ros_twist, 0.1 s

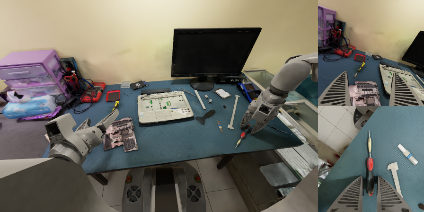R 255 -422 21, -1 -1 -100, 71 70 -1, 39. L 216 256 171, 93 -1 -37, 11 -95 30, 119. Base. Head 0 44. Camera -118 24 572, 70 0 -71, 0 -100 -1

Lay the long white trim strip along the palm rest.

right_twist: {linear: {x: 0.015, y: 0.002, z: 0.117}, angular: {x: 0.02, y: 0.01, z: 0.03}}
right_gripper: {position: 0.039}
left_twist: {linear: {x: 0.000, y: 0.000, z: 0.000}, angular: {x: 0.00, y: 0.00, z: 0.00}}
left_gripper: {position: 0.119}
cmd_vel: {linear: {x: 0.000, y: 0.000}, angular: {z: 0.00}}
head: {pan: 0.00, tilt: 0.00}
